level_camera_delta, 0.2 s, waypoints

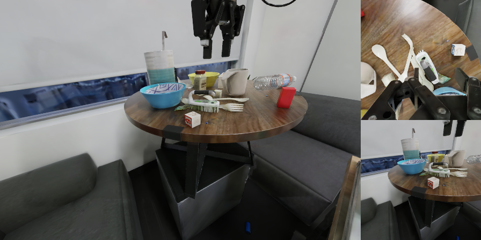R 91 4 337, -1 100 1, -82 0 -57, 63. Camera 168, -3 47 88, 100 7 0

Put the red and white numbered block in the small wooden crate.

R480532485500501500501
